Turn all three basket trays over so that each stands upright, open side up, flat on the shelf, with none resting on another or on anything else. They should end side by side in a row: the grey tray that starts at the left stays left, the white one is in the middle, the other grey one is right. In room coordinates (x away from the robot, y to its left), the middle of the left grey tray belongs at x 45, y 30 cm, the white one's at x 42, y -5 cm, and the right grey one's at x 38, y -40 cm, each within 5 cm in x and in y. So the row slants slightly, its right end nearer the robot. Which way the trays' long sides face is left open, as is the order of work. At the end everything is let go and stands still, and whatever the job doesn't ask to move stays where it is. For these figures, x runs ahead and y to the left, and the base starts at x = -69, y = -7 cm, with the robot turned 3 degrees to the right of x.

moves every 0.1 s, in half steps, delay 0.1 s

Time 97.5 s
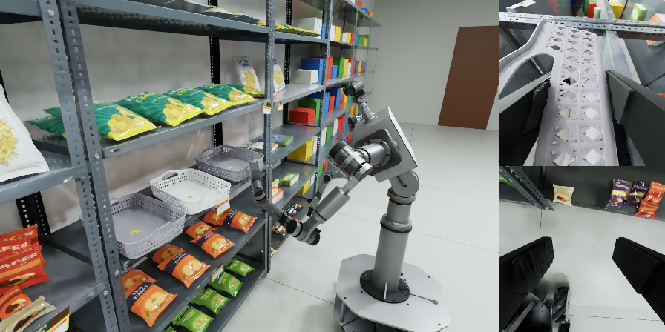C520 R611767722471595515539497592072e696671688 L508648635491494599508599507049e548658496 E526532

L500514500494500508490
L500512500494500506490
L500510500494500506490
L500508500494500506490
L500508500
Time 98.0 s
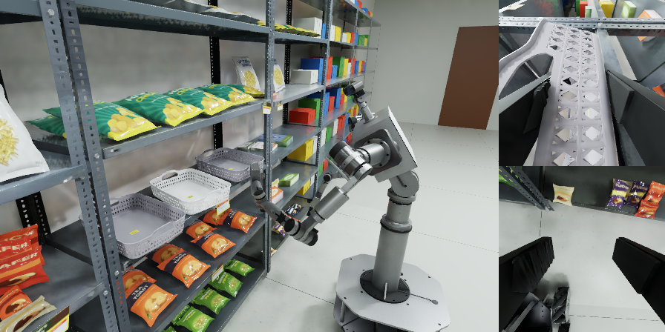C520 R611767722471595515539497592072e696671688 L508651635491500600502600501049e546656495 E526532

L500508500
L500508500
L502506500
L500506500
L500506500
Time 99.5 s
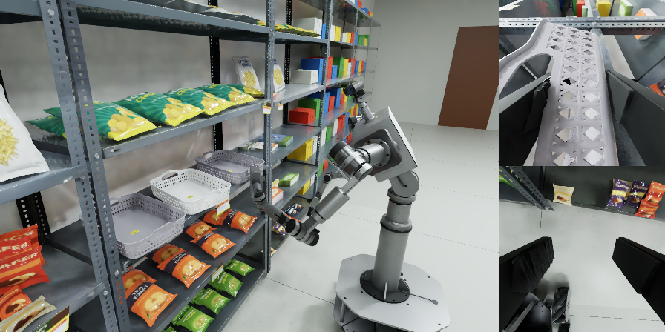C520 R611767722471595515539497592072e696671688 L508654635491500600501600500049e547657496 E526532

hold
hold
hold
L500502500500500500514
L500502500500500500508
hold
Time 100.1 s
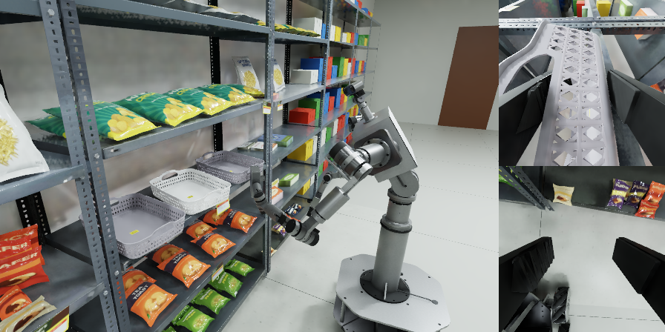C520 R611767722471595515539497592072e696671688 L508654635491500600500600500058e547657496 E526532

hold
hold
hold
L502502488
L502500476
L502502472
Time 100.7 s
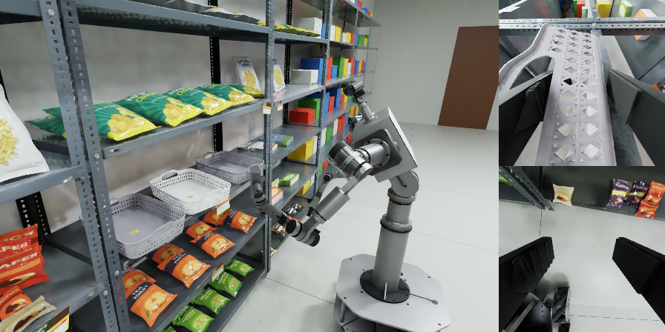C520 R611767722471595515539497592072e696671688 L508654634491500600500600500057e548658494 E526532

L502502472
L502504472
L502502472
L502502472
L502502478
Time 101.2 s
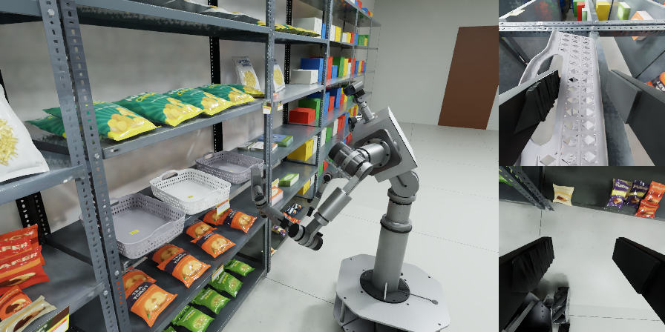C520 R611767722471595515539497592072e696671688 L509654626491500600500600500057e549657487 E526532

L502502478
L502502474
L502502472
L502502472
L502502472
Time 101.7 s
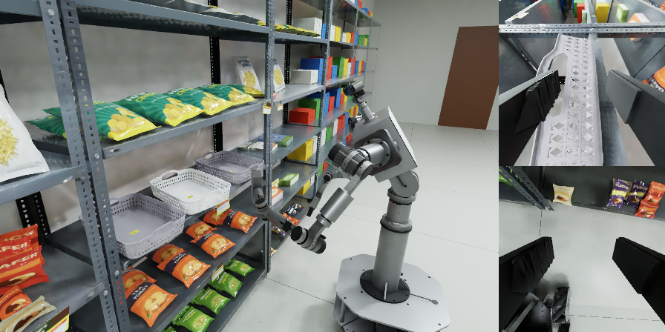C520 R611767722471595515539497592072e696671688 L509654620491500600500600500057e551656481 E526532

L504502472
L504502474
L502502478
L534474470
L569446459
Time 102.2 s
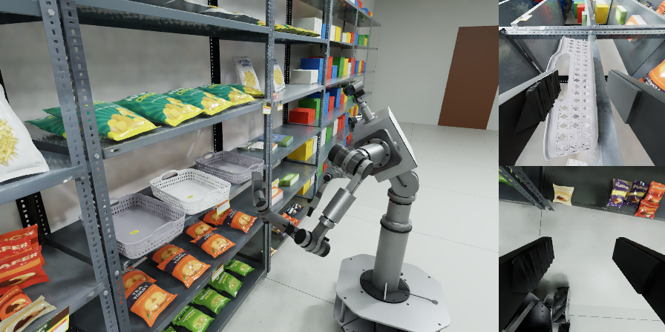C520 R611767722471595515539497592072e696671688 L511653613491500600500600500057e553655475 E526532

L546470473
L512498492
L500502500
hold
hold
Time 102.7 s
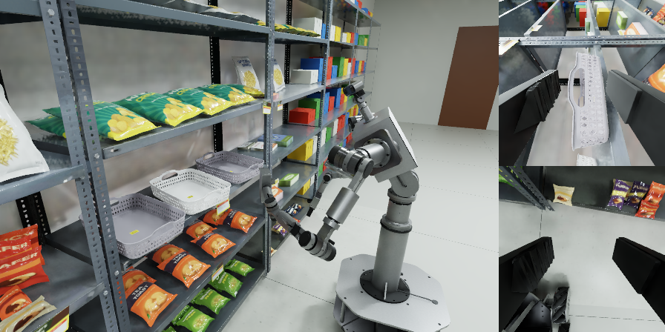C520 R610767722471595515538497592072e696671688 L519647608492500600500600500057e555652467 E526532

hold
hold
hold
hold
hold
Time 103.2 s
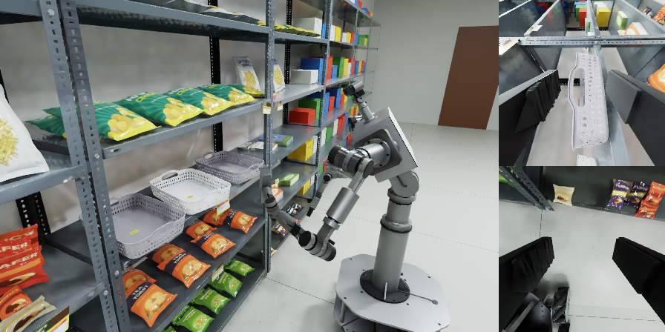C520 R610767722471595515538497592072e696671688 L519647608492500600500600500057e555652467 E526532

hold
hold
hold
hold
hold
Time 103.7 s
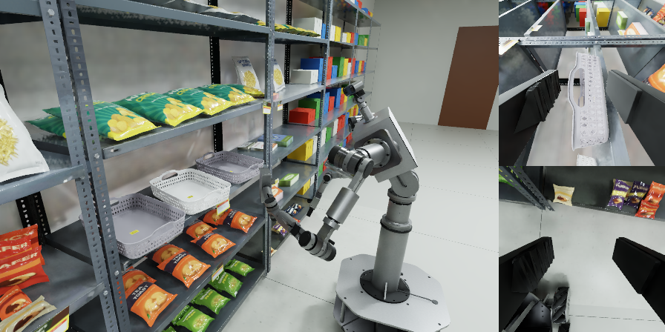C520 R610767722471595515538497592072e696671688 L519647608492500600500600500057e555652467 E526532

done
